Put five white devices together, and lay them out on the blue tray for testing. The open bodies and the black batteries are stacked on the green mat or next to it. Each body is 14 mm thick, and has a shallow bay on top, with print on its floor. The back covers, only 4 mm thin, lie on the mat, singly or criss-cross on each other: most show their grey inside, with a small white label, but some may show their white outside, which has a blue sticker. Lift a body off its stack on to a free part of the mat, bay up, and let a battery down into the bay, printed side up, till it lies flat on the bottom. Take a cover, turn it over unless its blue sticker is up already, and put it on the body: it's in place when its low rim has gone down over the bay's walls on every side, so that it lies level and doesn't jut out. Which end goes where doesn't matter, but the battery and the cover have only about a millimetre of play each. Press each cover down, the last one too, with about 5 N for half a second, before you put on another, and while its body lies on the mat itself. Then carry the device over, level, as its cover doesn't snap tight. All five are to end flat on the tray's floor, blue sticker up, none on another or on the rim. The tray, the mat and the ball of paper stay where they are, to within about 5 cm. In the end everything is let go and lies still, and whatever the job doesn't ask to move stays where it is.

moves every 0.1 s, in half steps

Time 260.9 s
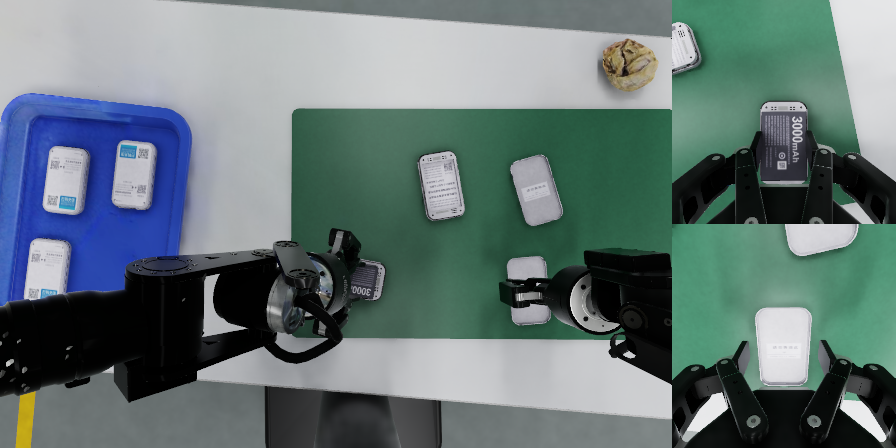C589 R572669229498600503400498494073e601553215 L506664231535593493520500598047e439563231

hold
L498500502502500500490
hold
L498500504502498500504
L498508502
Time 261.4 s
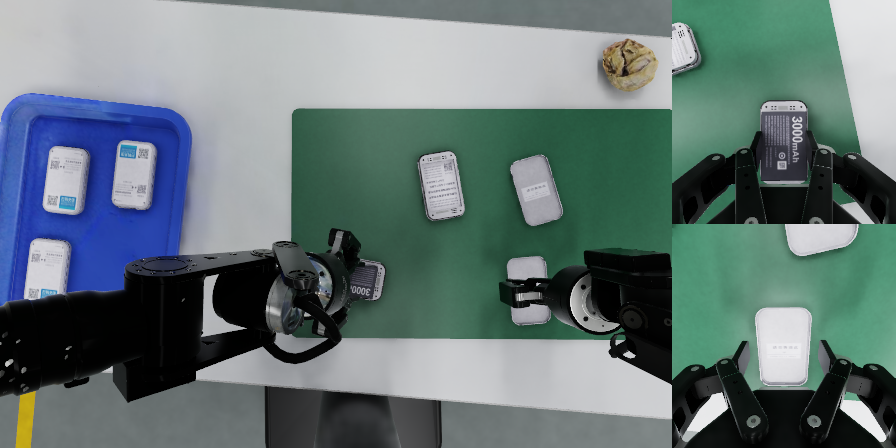C589 R572669229498600503400498494073e601553215 L506664231535593493521500598047e439563231

L498516502
L498522500500500500490
L498522498
L502518494498500500504
L502514492
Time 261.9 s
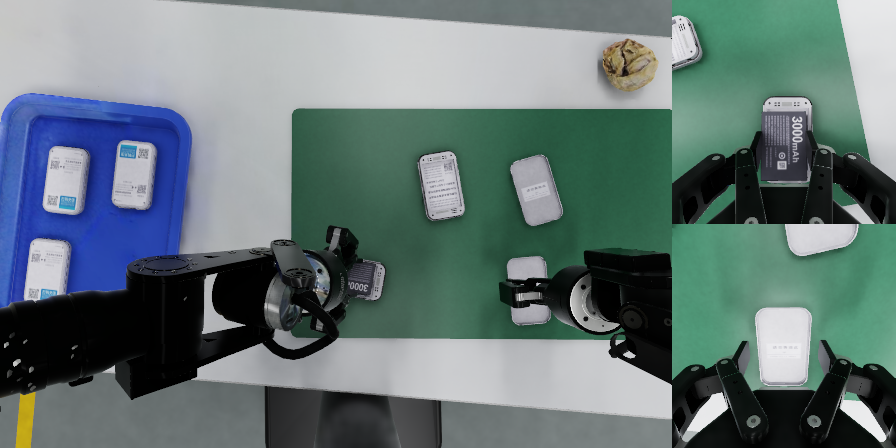C589 R572669229498600503400498494073e601553215 L505666233535593494520499598047e439563231

L502510492
L502508492498500500490
L504508492
L504506492498500500504
L504506494
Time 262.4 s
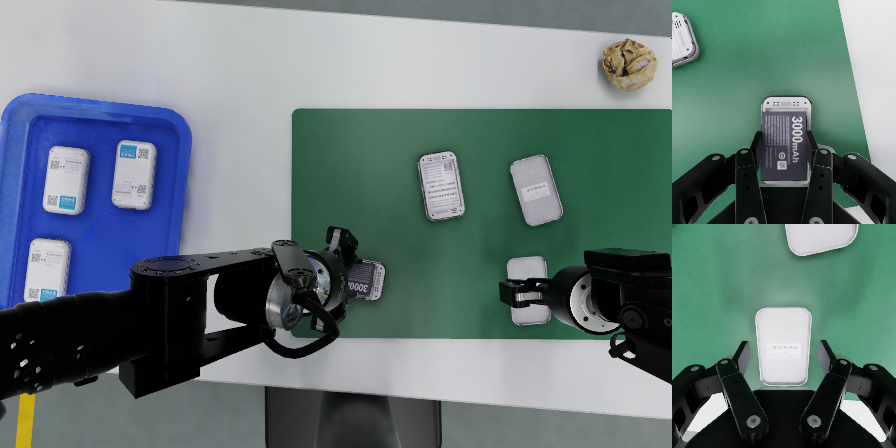C589 R572669229498600503400498494073e601553215 L505667232535594494520499598047e440564231

L502506494
L502504496498500500490e496512492
L502504496e496512492
L504504496500500498504
L502504498
